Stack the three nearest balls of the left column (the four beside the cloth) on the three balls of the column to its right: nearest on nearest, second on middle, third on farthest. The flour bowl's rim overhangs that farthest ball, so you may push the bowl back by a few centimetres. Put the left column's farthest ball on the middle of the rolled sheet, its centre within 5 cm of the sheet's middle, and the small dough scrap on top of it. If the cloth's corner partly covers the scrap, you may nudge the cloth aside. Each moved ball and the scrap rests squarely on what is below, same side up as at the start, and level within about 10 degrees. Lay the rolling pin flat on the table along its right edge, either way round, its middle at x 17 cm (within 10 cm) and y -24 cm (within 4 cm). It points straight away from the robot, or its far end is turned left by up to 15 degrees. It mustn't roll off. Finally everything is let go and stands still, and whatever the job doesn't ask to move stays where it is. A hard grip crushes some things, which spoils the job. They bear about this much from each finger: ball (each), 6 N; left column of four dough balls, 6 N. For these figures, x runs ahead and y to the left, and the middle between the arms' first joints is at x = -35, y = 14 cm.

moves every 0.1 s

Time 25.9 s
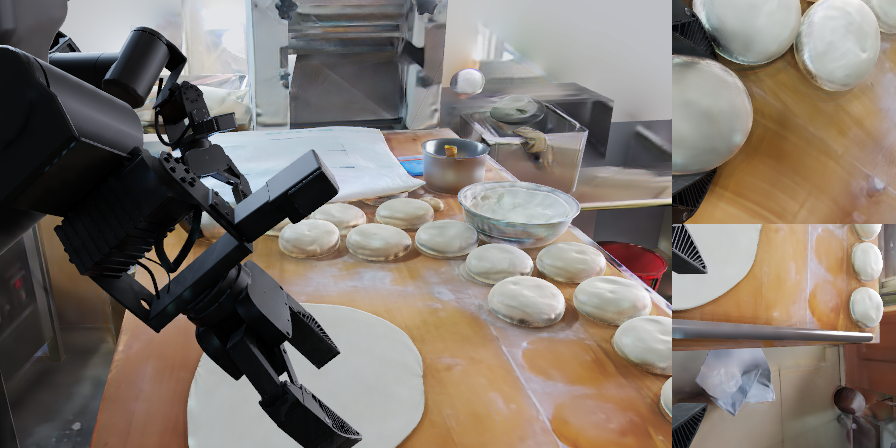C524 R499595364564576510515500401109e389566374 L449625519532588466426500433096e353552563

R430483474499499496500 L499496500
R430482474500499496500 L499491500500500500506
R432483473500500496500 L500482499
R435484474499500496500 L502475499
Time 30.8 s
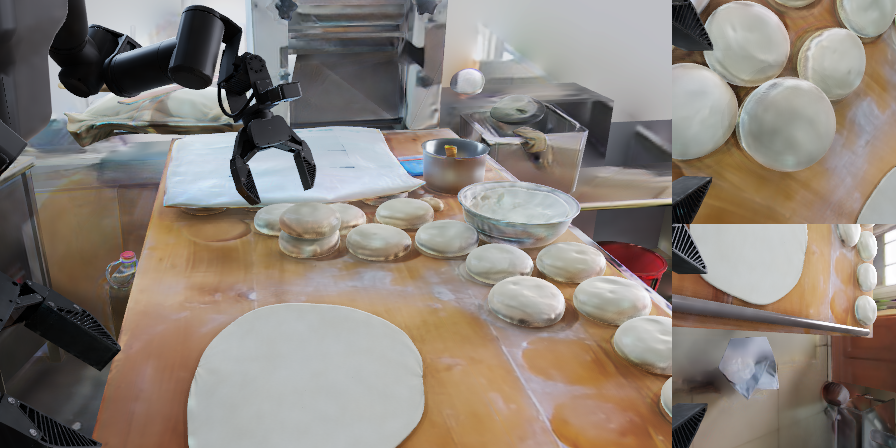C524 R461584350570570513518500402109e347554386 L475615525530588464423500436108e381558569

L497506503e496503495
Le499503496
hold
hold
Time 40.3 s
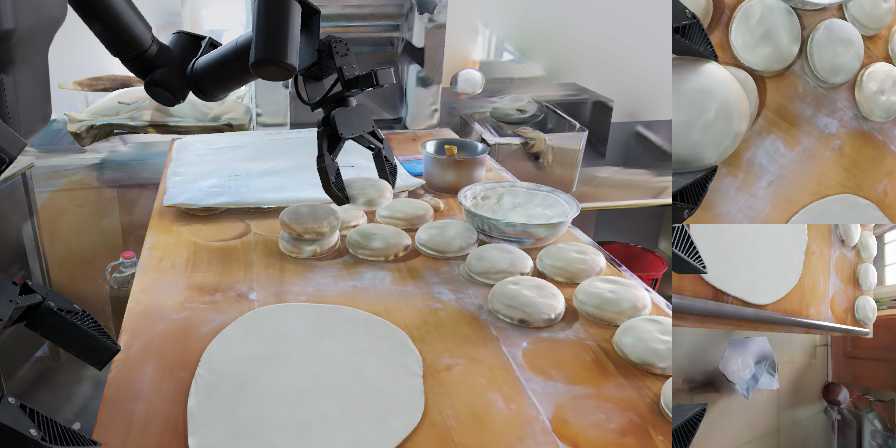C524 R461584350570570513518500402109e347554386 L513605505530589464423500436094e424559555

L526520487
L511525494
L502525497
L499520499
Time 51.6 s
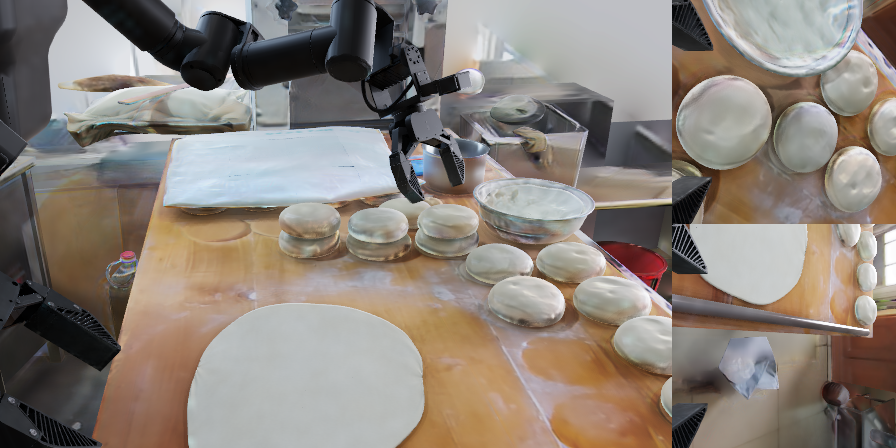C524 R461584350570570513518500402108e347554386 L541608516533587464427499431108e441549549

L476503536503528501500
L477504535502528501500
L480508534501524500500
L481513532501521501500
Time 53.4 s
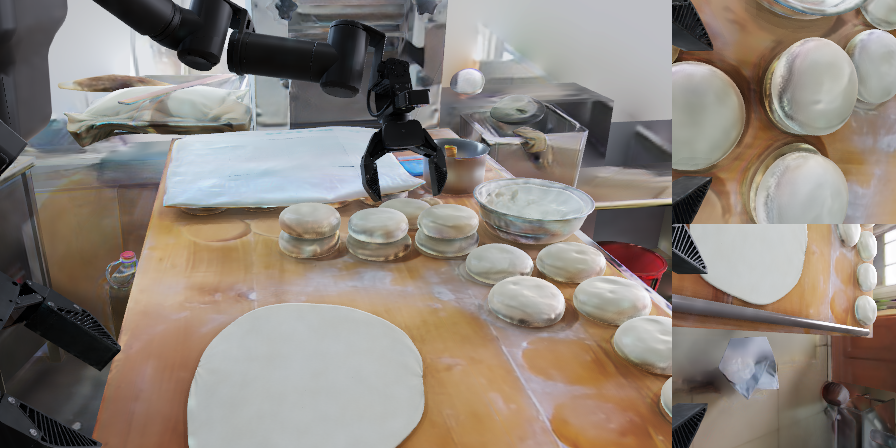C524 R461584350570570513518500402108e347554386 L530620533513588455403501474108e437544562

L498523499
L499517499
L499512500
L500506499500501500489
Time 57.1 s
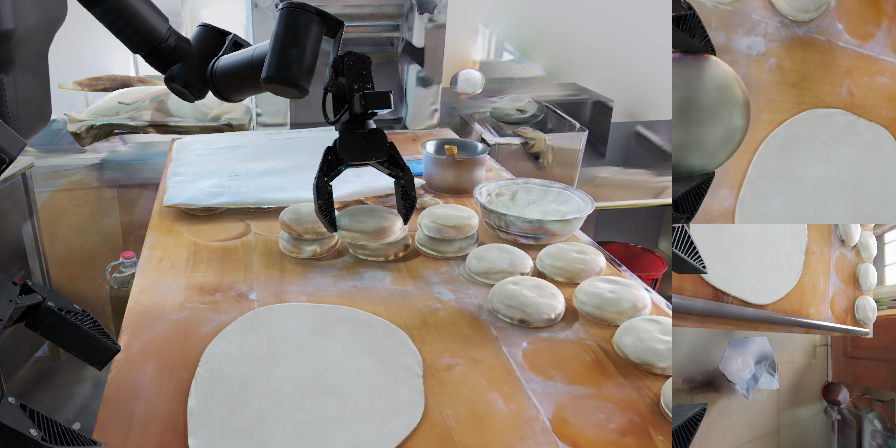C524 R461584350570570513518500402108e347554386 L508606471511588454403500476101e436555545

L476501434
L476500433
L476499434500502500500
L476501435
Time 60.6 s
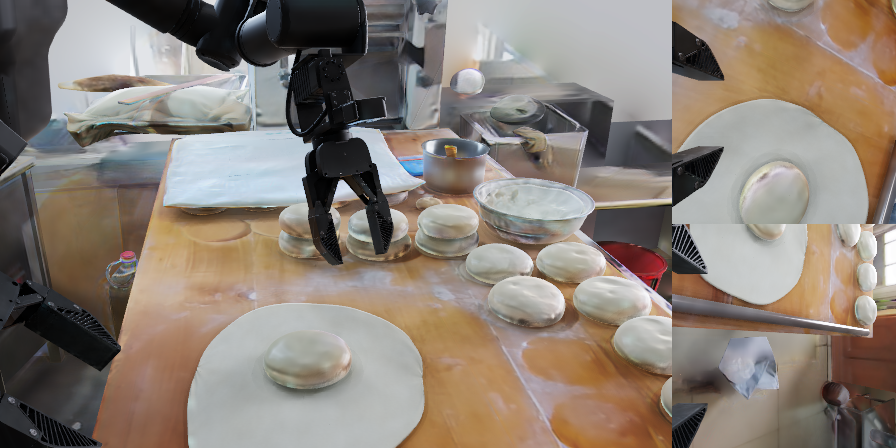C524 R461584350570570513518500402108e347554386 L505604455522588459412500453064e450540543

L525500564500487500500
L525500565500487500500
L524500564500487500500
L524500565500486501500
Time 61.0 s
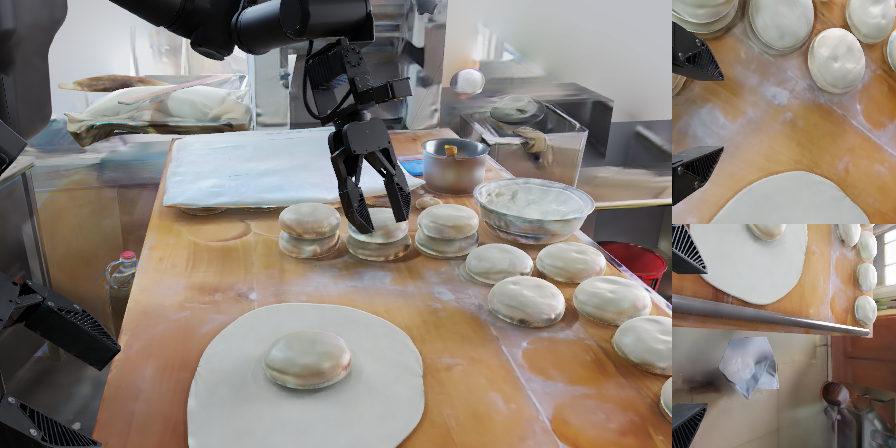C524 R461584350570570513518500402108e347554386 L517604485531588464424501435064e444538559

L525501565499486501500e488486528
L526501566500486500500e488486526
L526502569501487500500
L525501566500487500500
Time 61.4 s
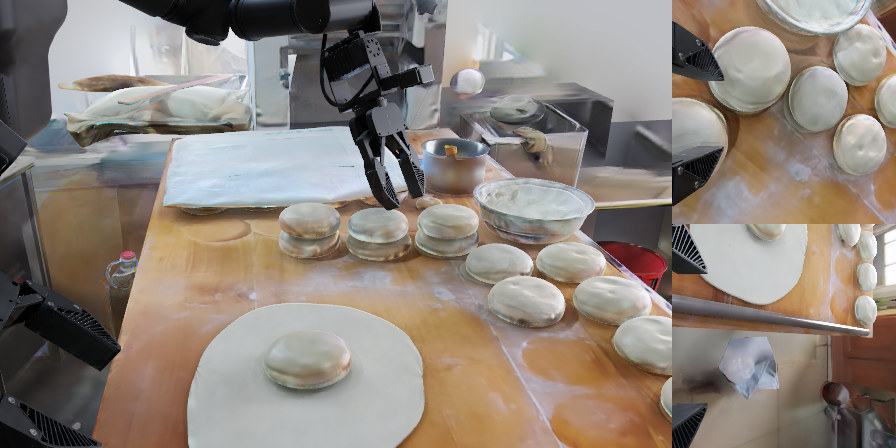C524 R461584350570570513518500402108e347554386 L527604511537588470437500422064e440533568

L526500568501486500500
L526500566500486500500
L526500566500486500500
L523503562500488501500
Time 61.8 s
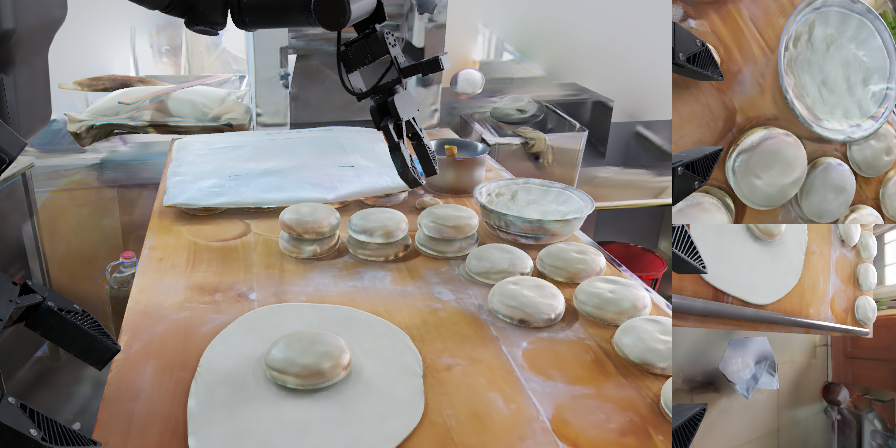C524 R461584350570570513518500402108e347554386 L538604537542588477453500412064e438530572

L520506554500489500500
L512512536501492500500e502505495
L505517519500496501500e502509493
L500512503
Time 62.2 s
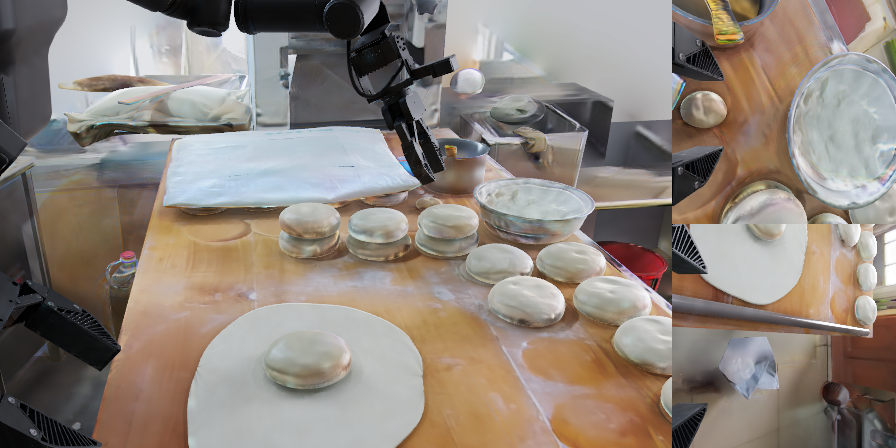C524 R461584350570570513518500402108e347554386 L543608549544588482461500408064e439530570

L498505503
hold
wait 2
L499511503
L499521505
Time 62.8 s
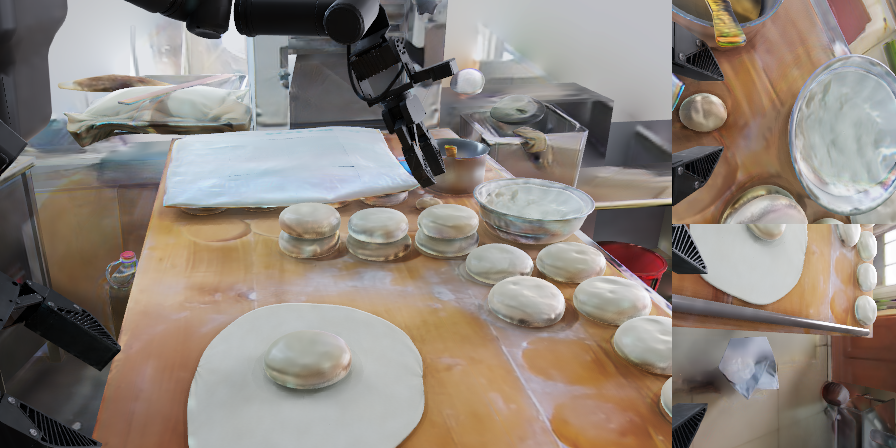C524 R461584350570570513518500402108e347554386 L543611550544588481461500408064e439531570

L497529504
L497529500
L497523499
L497518500
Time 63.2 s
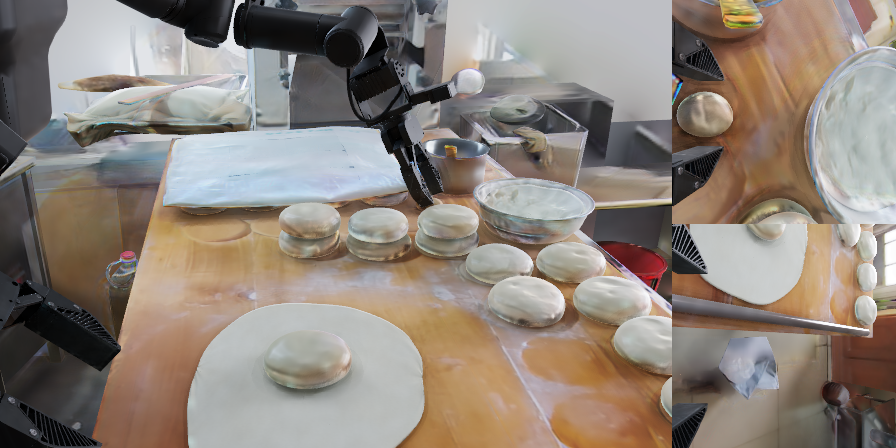C524 R461584350570570513518500402108e347554386 L543620551544588481461500408064e440534567

L498510501501500501474
L498506500501500501474
L499502500500500501480
L499501501500500501492
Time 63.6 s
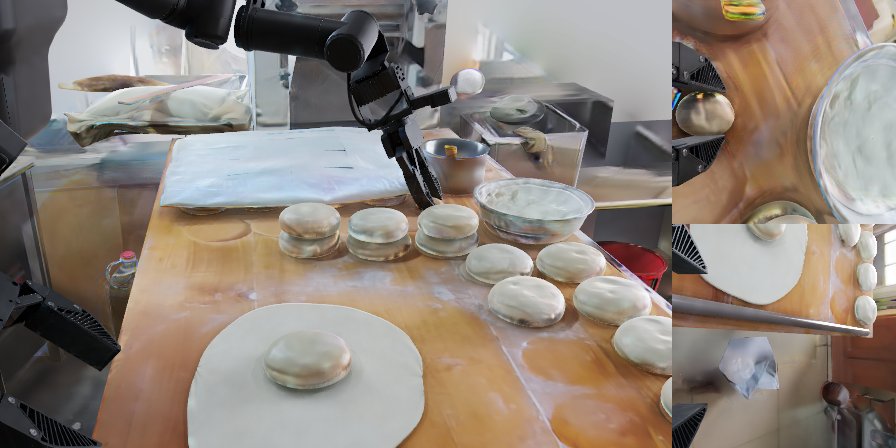C524 R461584350570570513518500402108e347554386 L543622550544588481461500408043e440535566

L499502502500500500495
L498503501501500500495
L498498501501500501495
L498493501500500501505
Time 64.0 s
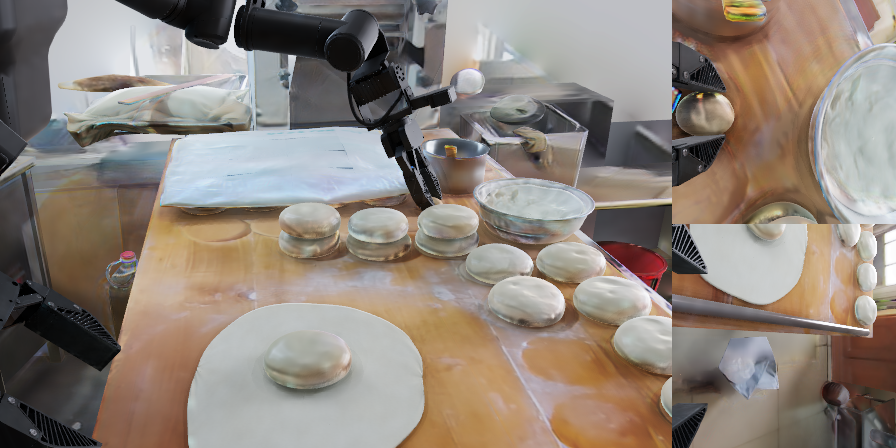C524 R461584350570570513518500402108e347554386 L543621551543588482461500408043e440534567

L499483500
L501475500
L504473500
L504476500
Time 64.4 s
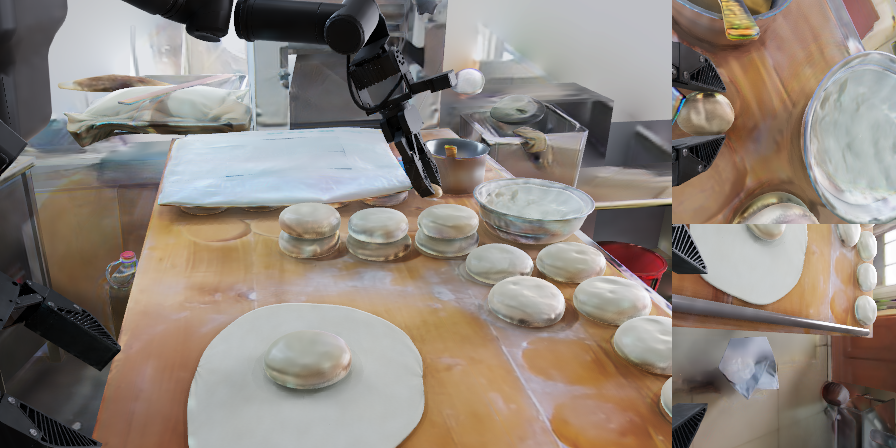C524 R461584350570570513518500402108e347554386 L542614551542589482461500408043e440532569

L502486499
L502493500e499502500
L501498500
L501499497
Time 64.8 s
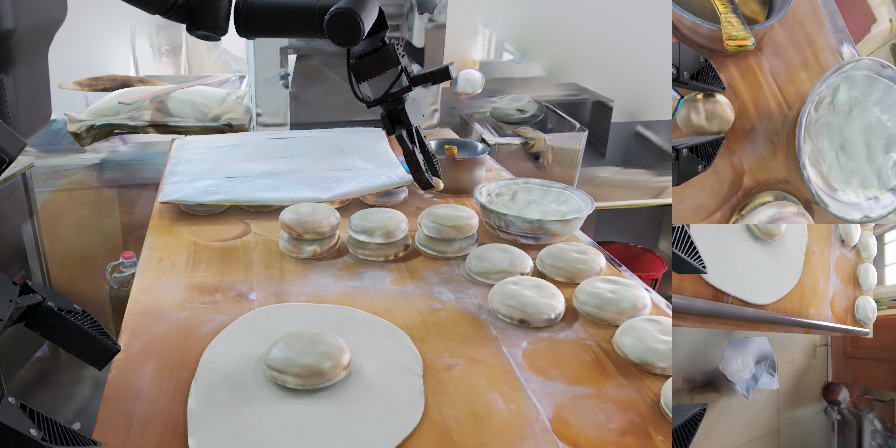C524 R461584350570570513518500402108e347554386 L542612552543589482462500408043e439532569

L501499497
L501498499
L501498499
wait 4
L499490497
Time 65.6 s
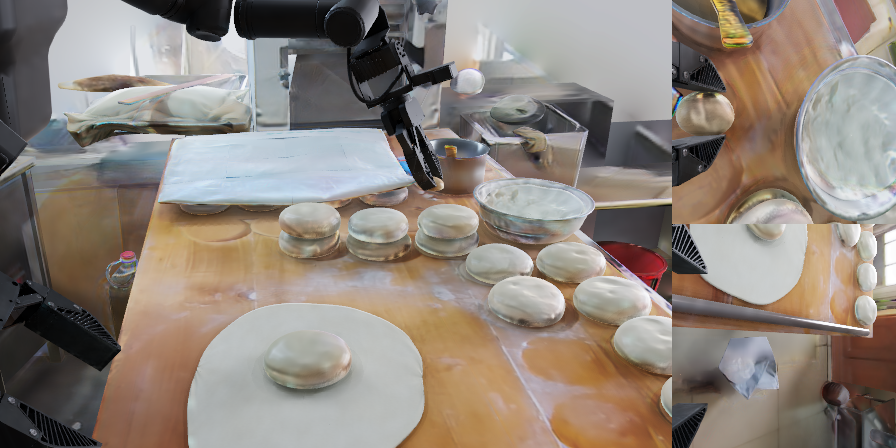C524 R461584350570570513518500402108e347554386 L542611551543589482461500408043e439532569

L497481494500501500500
L491477476500506499500
L484480460500509499500
L477489442500512500500
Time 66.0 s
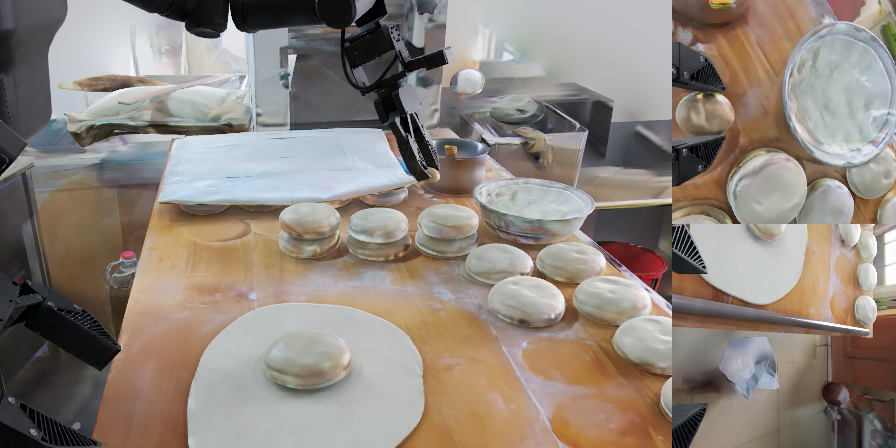C524 R461584350570570513518500402108e347554386 L538603538542588478453500412043e438531571

L473497438500513500500
L471501433500514500500
L471502433500514500500
L472501433500515500500
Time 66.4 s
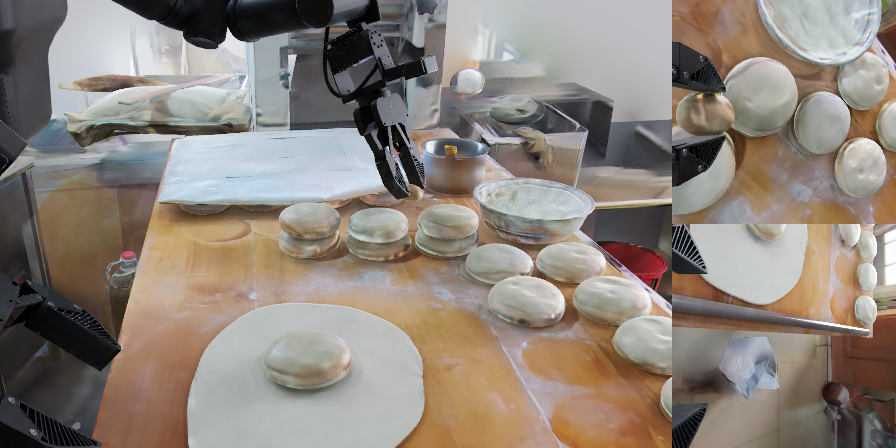C524 R461584350570570513518500402108e347554386 L527602512537588470437500422043e439536567

L471502434500514500500
L470502433500514501500
L470502432500514501500
L471501433500514500500
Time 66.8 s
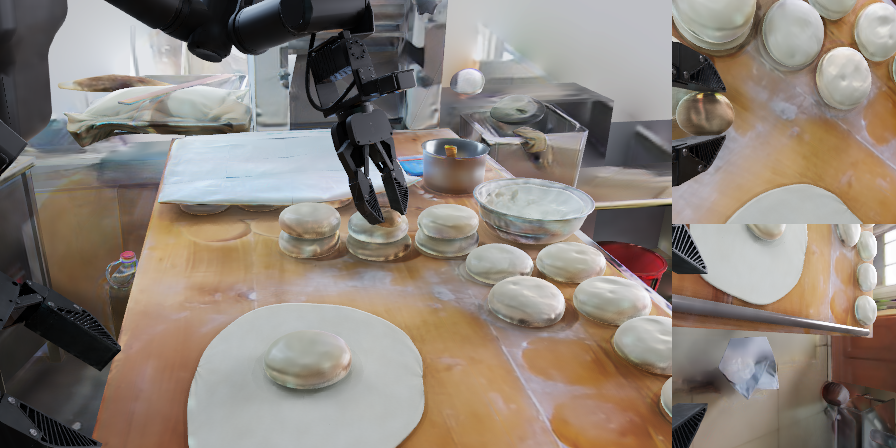C524 R461584350570570513518500402108e347554386 L516602484530588464423500436043e443540558

L471501434500515500500
L471501435500515500500
L472501434500514500500
L471501434501514500500
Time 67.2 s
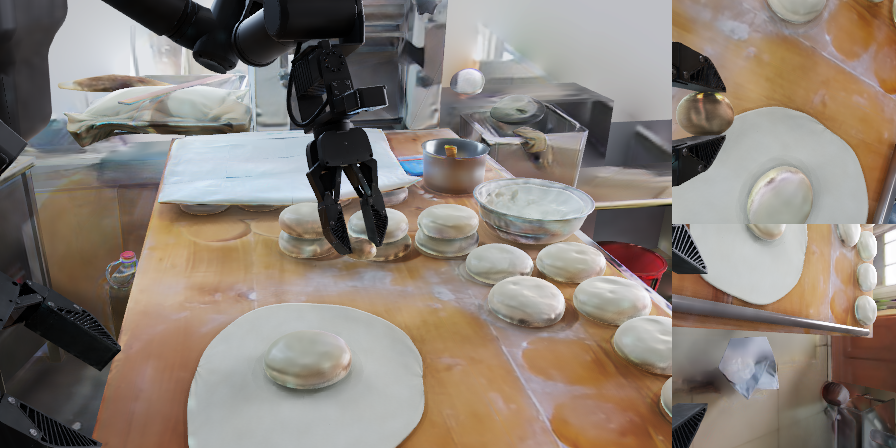C524 R461584350570570513518500402108e347554386 L504602456522588458411500454043e449542544

L472502435501514500500e518492461
L474502438501513500500e518487462
L477503443501512499500
L479506449501511500500
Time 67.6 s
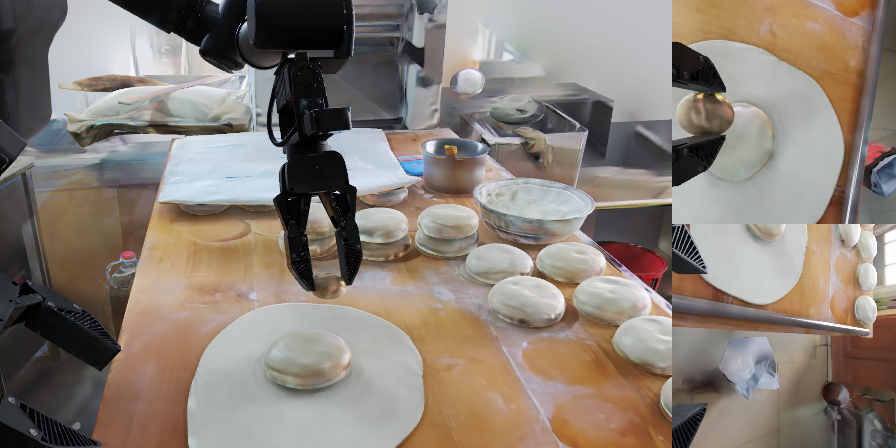C524 R461584350570570513518500402108e347554386 L494602431514588455404500471043e455538528

L480510456501510500500
L489518473501506500500
L493525487501503500500e501498490
L499525499e501499498
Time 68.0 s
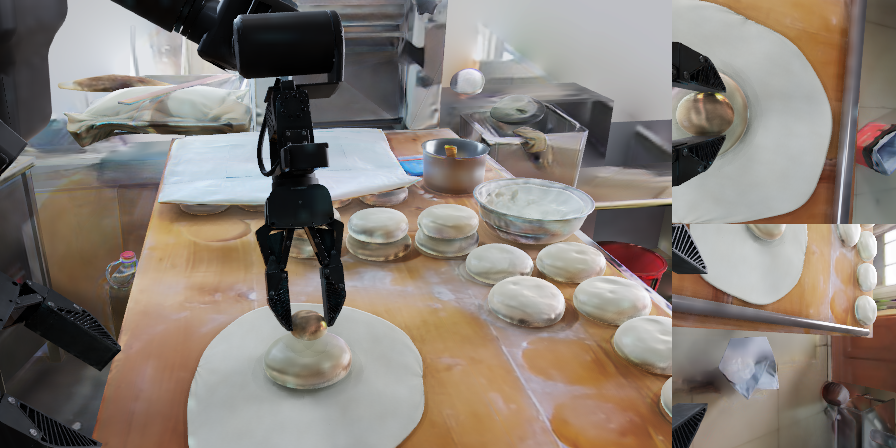C524 R461584350570570513518500402108e347554386 L489609420510588454402500479043e456537520

L500519501
L501510501
L499504501
L499502501
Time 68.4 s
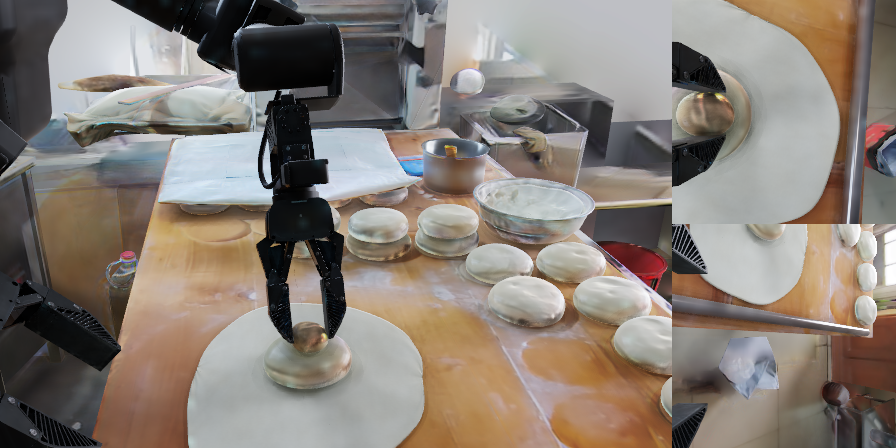C524 R461584350570570513518500402108e347554386 L489612420510589455402500479043e456537520

L499502501
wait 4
L500501500500500500533
L500501500500500500533
L500491500500500500525
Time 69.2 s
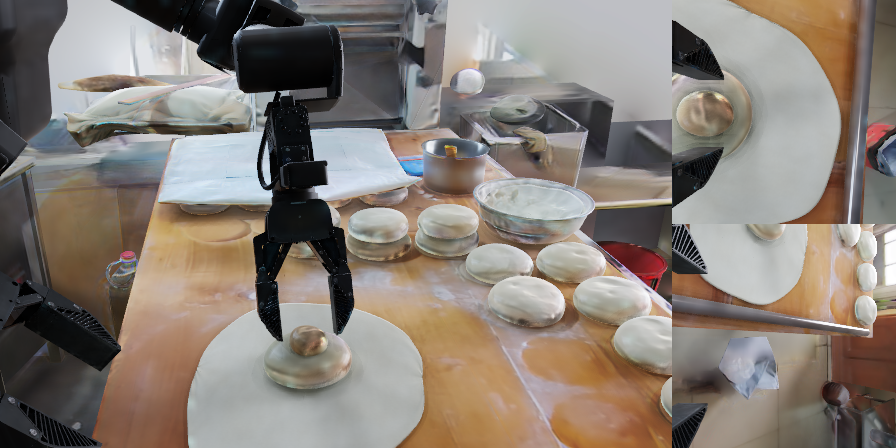C524 R461584350570570513518500402108e347554386 L489612420510589455402500479069e456537520

L500481500500500500509
L502463500
L503452501
L502452515496500499534e509480524
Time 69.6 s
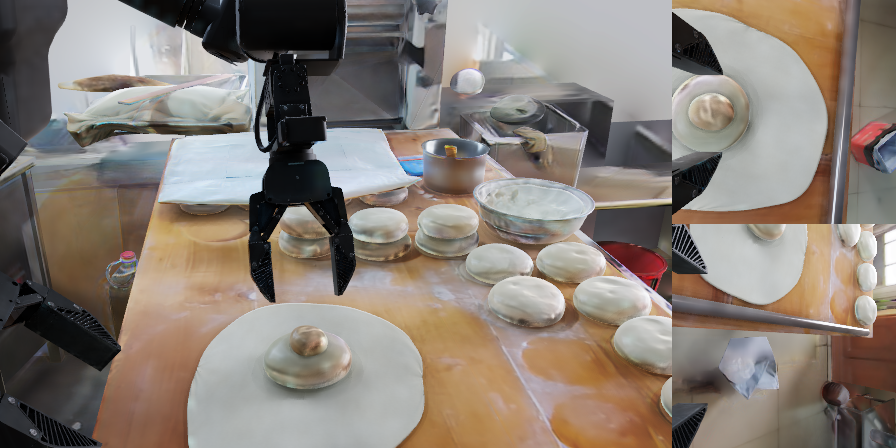C524 R461584350570570513518500402108e347554386 L488598422509588454402499479078e458533523

L498458529494500499534e505483543
L500478545495499498526
L496490545494500498510
L494499536496500499500
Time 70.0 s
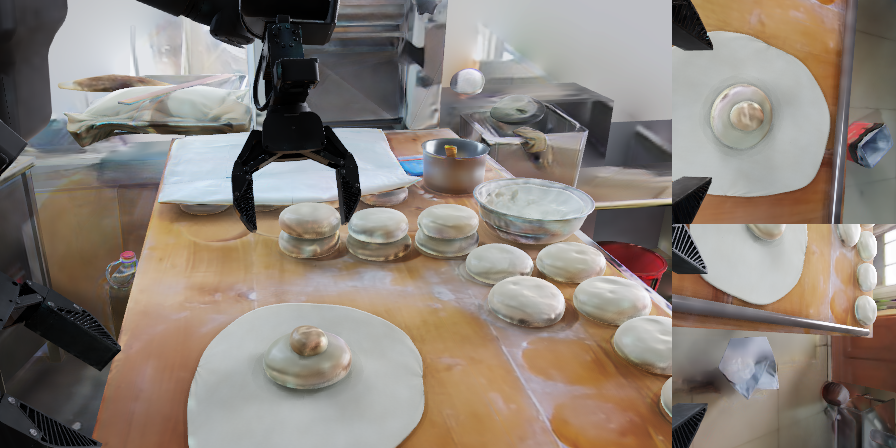C524 R461584350570570513518500402108e347554386 L487590436511585448402499479109e457531541

L496499525497500499500
L497498510e495495517
L500500504e499495507
hold
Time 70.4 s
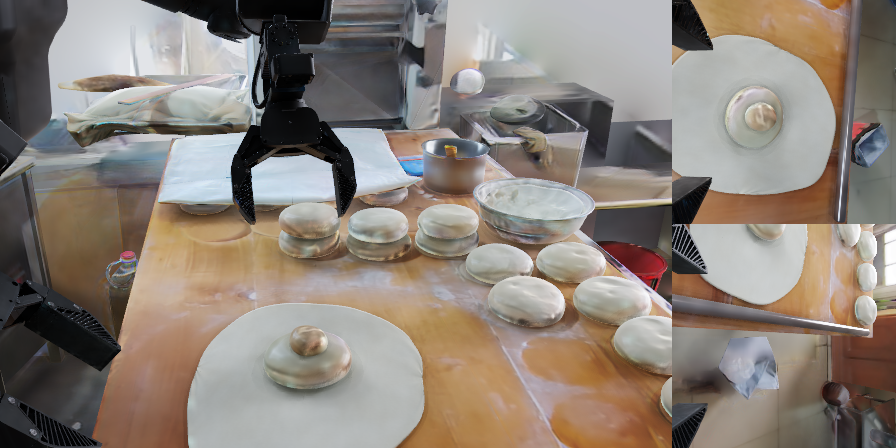C524 R461584350570570513518500402108e347554386 L486590443512583446402500479108e454530549

hold
hold
hold
hold
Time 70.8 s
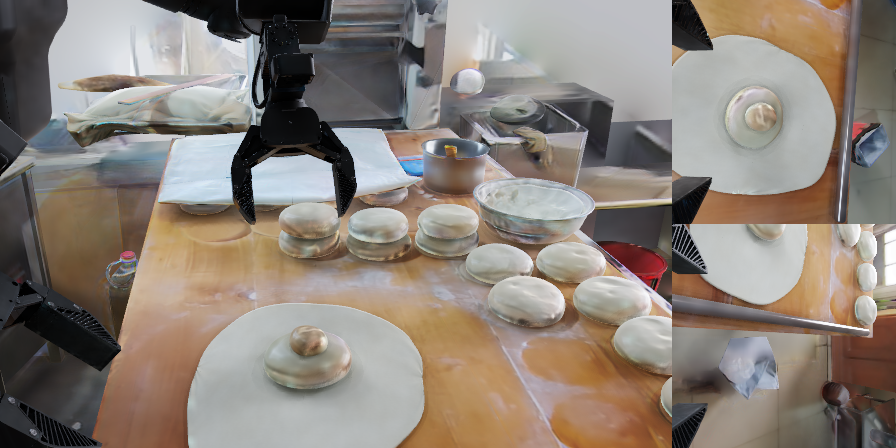C524 R461584350570570513518500402108e347554386 L486590443512583446402500479108e454530549

hold
hold
hold
hold
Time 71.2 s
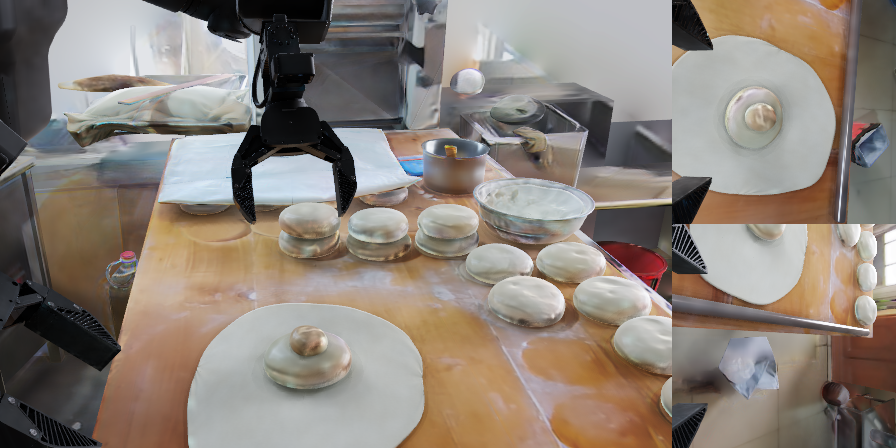C524 R461584350570570513518500402108e347554386 L486590442512583446402500479108e454530549

hold
hold
hold
hold
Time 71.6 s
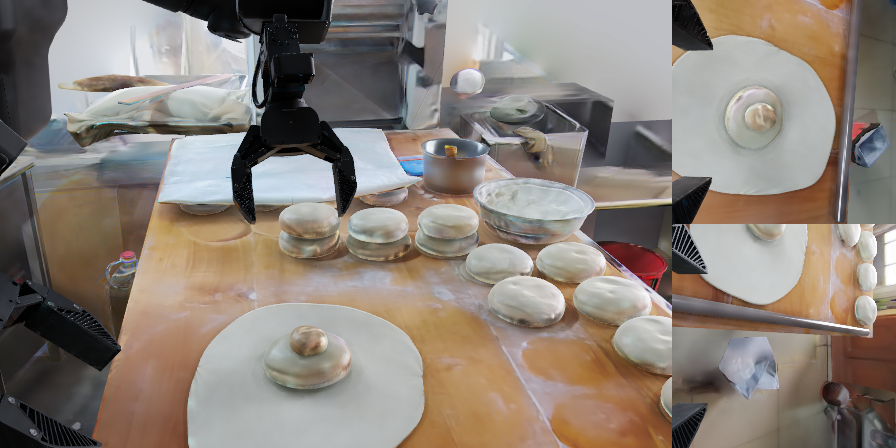C524 R461584350570570513518500402108e347554386 L486590442512583446402500479108e454529549

done
